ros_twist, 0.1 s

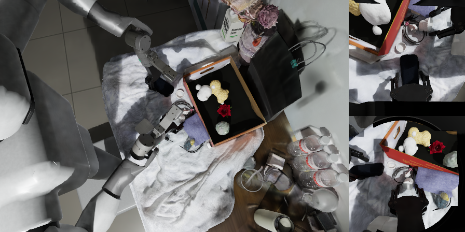R 379 28 38, 65 35 -68, 46 -89 -3, 54. L 378 211 47, 15 -28 -95, -87 -50 1, 72. Camera 267 -220 969, 11 27 -96, 92 -39 0

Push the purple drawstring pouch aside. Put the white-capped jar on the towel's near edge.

right_twist: {linear: {x: -0.015, y: -0.008, z: 0.044}, angular: {x: 0.03, y: -0.01, z: 0.00}}
right_gripper: {position: 0.012}
left_twist: {linear: {x: 0.010, y: -0.005, z: 0.032}, angular: {x: -0.02, y: -0.04, z: -0.01}}
left_gripper: {position: 0.031}
